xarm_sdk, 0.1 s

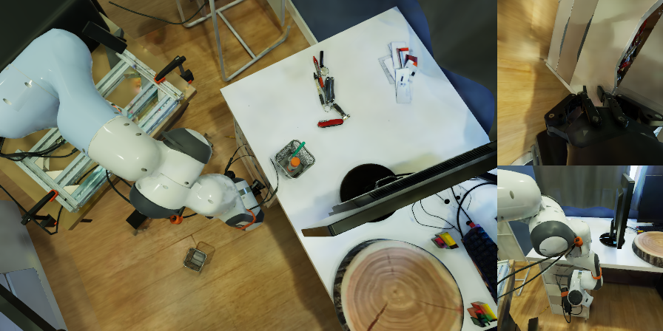R 458 212 -290, 24 58 -78, -3 80 59, 31. Camera 526 42 1038, -13 16 -98, 78 63 0
arm.set_servo_cartesian([458.4, 212.0, -289.7, 142.5, 12.4, 173.0])
arm.set_gripper_position(296)

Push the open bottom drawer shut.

arm.set_servo_cartesian([463.5, 230.1, -288.8, 141.4, 11.3, 171.7])
arm.set_gripper_position(292)
